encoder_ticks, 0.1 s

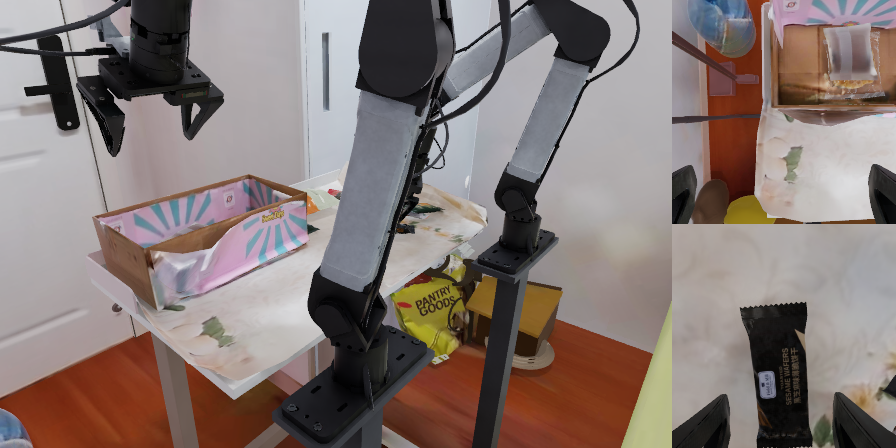R joints 16 76 38 -39 -4 -17, 227 -151 37, 19 13 -97, 55 -83 0, 59. L joints 20 77 90 -79 9 19, 274 306 271, 43 0 -90, 0 -100 0, 98. Camera -276 573 401, 62 -68 -40, -74 -67 -1
2234,2911,2484,1600,2001,1858,59,2278,2924,3076,1147,2148,2259,98

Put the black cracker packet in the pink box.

2233,2924,2472,1626,2000,1852,58,2278,2924,3076,1147,2148,2260,98
